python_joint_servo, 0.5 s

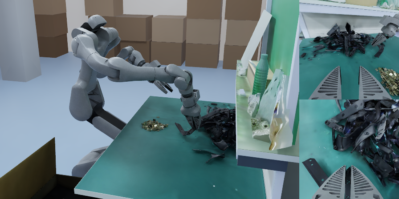R joints 1 -35 -75 -67 16 -34 64, 649 -116 54, 14 38 -91, 98 -20 7, 13. L joints 108 8 -18 -170 -23 75 -11, 400 175 147, 80 -28 -53, -27 -96 10, 54. Camera 964 -1733 812, -32 88 -34, 94 34 0
right.servo_j([0.012, -0.619, -1.308, -1.176, 0.272, -0.598, 1.119])
right.gripper.move(0.013)
left.servo_j([1.893, 0.144, -0.312, -2.974, -0.400, 1.312, -0.191])
left.gripper.move(0.054)

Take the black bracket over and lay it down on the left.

right.servo_j([0.037, -0.724, -1.265, -1.533, 0.463, -0.938, 0.955])
right.gripper.move(0.000)
left.servo_j([1.418, 0.791, -0.278, -2.646, -1.175, 1.366, 0.103])
left.gripper.move(0.055)
